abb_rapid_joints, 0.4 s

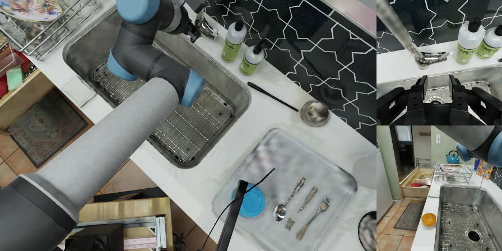R joints -218 -60 88 -152 -95 17, 682 -394 462, 39 -41 -82, -82 -57 -10, 34. Camera 243 -350 1055, 22 -2 -98, -8 -100 0
MoveAbsJ [-218.3,-60.3,88.0,-152.2,-94.8,17.1], vmax, fine, tool0;
g_MoveTo 34.0;

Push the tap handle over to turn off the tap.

MoveAbsJ [-221.7,-57.2,86.6,-159.0,-93.4,4.1], vmax, fine, tool0;
g_MoveTo 33.8;
